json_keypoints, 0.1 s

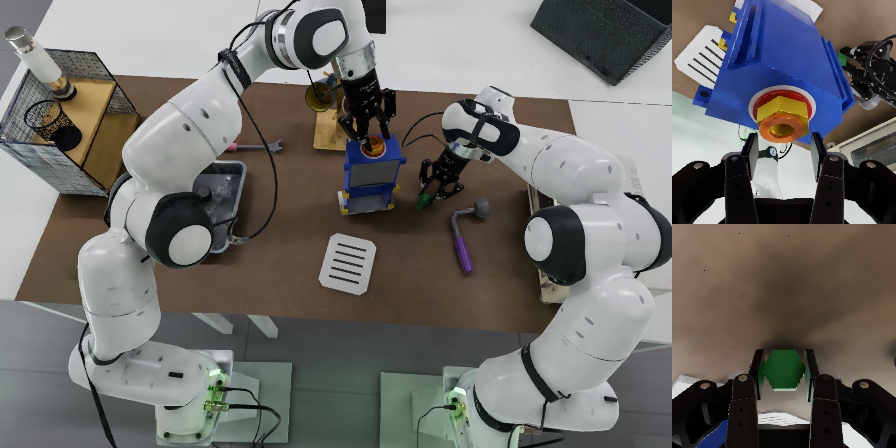R 533 -237 18, -40 36 -85, -67 -74 0, 35. L 509 -57 305, -36 -34 -87, 65 -76 3, 48. Camera -40 12 1045, 41 1 -91, 6 -100 1
{"right": {"points": [580.2, -279.8, 119.3, 551.1, -216.8, 17.6, 514.4, -257.4, 17.8]}, "left": {"points": [552.2, -16.8, 409.8, 531.4, -83.0, 306.1, 487.3, -31.0, 304.2]}}

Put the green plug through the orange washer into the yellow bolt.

{"right": {"points": [580.2, -279.9, 119.2, 539.6, -229.6, 17.6, 525.8, -244.7, 17.7]}, "left": {"points": [552.5, -14.8, 410.7, 532.4, -80.0, 306.2, 487.8, -28.3, 304.8]}}
